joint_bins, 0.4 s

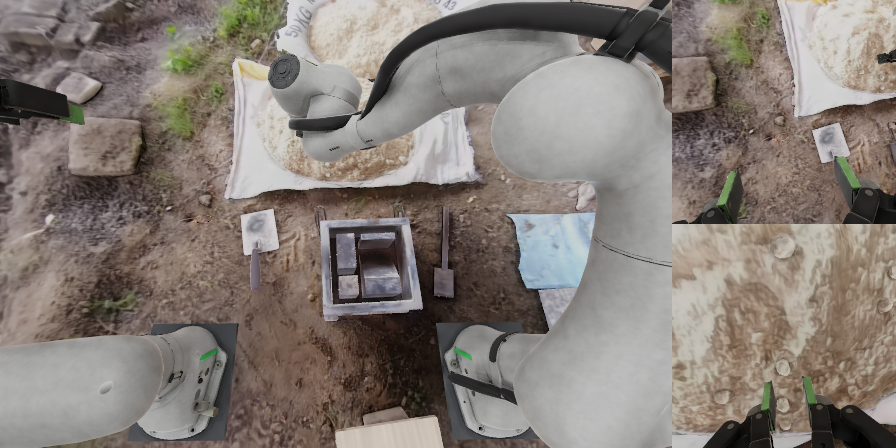R joints 12 49 31 -90 -59 129 72, 611 29 131, 30 -19 -93, 1 -98 20, 31. L joints 5 -63 6 -160 1 127 11, 353 411 500, 50 -1 -87, 1 -100 1, 87. Camera 70 3 806, 36 -1 -93, -1 -100 0

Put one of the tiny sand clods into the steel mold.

129 130 126 129 128 129 128 91 128 128 128 128 128 128 128 254
